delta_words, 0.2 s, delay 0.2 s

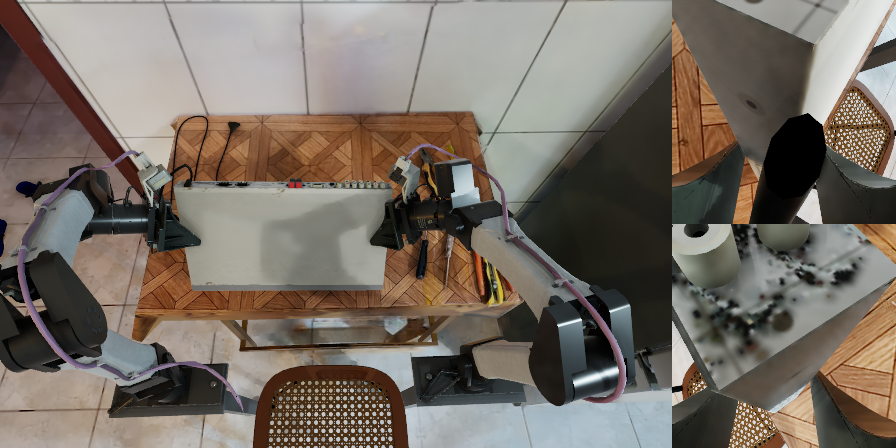R 105 721 363, -79 56 25, 55 46 70, 50. L -292 712 355, 81 50 29, 55 -49 -68, 49. Camera 856, 1 88 47, 100 -1 0

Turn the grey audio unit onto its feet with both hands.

R left 10 down 24 away 28 tipnear 8 ccw 2 tipleft 6 close 20 L right 7 down 31 away 26 tipnear 9 ccw 2 tipright 8 close 18
